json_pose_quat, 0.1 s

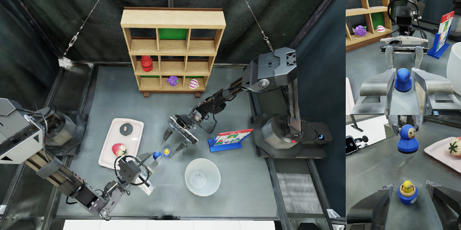R -67 4 45, -72 64 -26, 67 75 0, 47. L -114 47 113, 72 -64 -25, -66 -75 0, 21. Camera -259 -7 723, 46 -1 -89, 1 -100 2
{"right": {"position": [-0.067, 0.004, 0.045], "rotation": [0.569, -0.284, -0.741, -0.216], "gripper": 0.047}, "left": {"position": [-0.114, 0.047, 0.113], "rotation": [0.217, 0.739, -0.281, 0.573], "gripper": 0.021}}

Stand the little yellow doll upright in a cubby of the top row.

{"right": {"position": [-0.069, 0.005, 0.046], "rotation": [0.569, -0.283, -0.741, -0.217], "gripper": 0.048}, "left": {"position": [-0.114, 0.046, 0.113], "gripper": 0.000}}
